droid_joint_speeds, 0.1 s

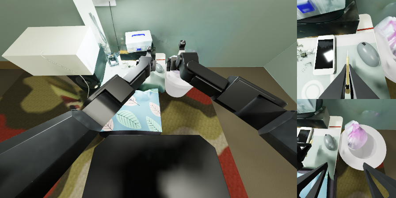R joints -45 23 59 -91 -38 -53 63, 667 -137 121, 64 -1 -77, -1 -100 0, 89. L joints 45 0 -45 55 29 27 -50, 744 27 48, 64 -8 -77, -13 -99 -1, 7. Torso joints 320. Base. Camera 218 26 514, 50 1 -87, 0 -100 -1

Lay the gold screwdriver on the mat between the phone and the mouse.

[0.00, 0.00, 0.00, 0.00, 0.00, 0.00, 0.00, 0.10, 0.07, 0.20, 0.05, -0.35, -0.01, 0.18, 0.15, 1.00, 0.000, 0.000, 0.000, 0.00]
